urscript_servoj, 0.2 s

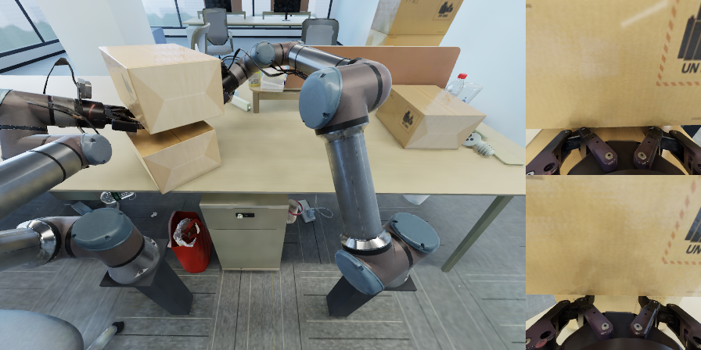R joints 118 -52 53 -65 -27 62, 438 232 182, -59 70 -41, 77 64 0, 87. L joints 92 -131 145 -156 -136 -151, 312 372 192, 58 -69 -44, -76 -65 1, 88. Camera -278 -18 514, 72 1 -69, 1 -100 0
servoj([2.0523, -0.9158, 0.9292, -1.1315, -0.4626, 1.0886]) # right
rq_move(1) # right
servoj([1.6122, -2.2909, 2.5241, -2.7163, -2.3706, -2.6281]) # left
rq_move(0) # left

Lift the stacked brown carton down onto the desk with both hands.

servoj([2.0267, -0.9740, 1.0109, -1.1875, -0.4611, 1.1194]) # right
rq_move(0) # right
servoj([1.5647, -2.2680, 2.4954, -2.7114, -2.3536, -2.6318]) # left
